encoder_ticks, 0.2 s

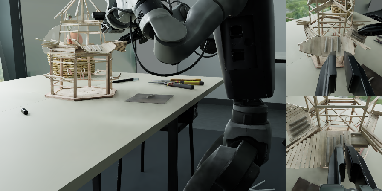R joints -41 -34 14 -24 72 60 -35, 371 -58 157, 83 37 -41, 41 -91 0, 3. L joints -32 52 5 -31 -68 62 -6, 331 85 203, 70 -65 -31, -68 -73 0, 11. Camera -128 922 199, 38 -91 -18, -92 -39 0
1581,1660,2208,1773,2863,2736,1650,3,1686,2636,2104,1692,1273,2750,1980,11

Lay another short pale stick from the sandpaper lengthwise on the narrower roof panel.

1581,1660,2208,1773,2862,2735,1650,0,1686,2636,2104,1692,1273,2750,1980,11
